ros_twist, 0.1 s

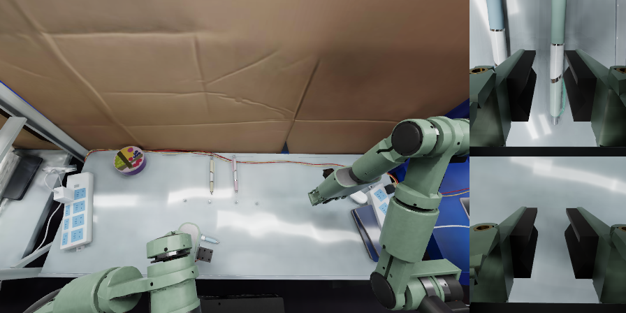R 488 -309 84, 0 0 -100, 17 -99 0, 20. L 361 61 40, 3 7 -100, -97 24 -1, 20. Camera 332 -40 654, 47 -3 -88, -2 -100 2

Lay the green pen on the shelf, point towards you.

right_twist: {linear: {x: 0.000, y: 0.000, z: 0.000}, angular: {x: 0.00, y: 0.00, z: 0.00}}
right_gripper: {position: 0.022}
left_twist: {linear: {x: -0.002, y: 0.009, z: -0.009}, angular: {x: 0.01, y: -0.02, z: 0.01}}
left_gripper: {position: 0.021}
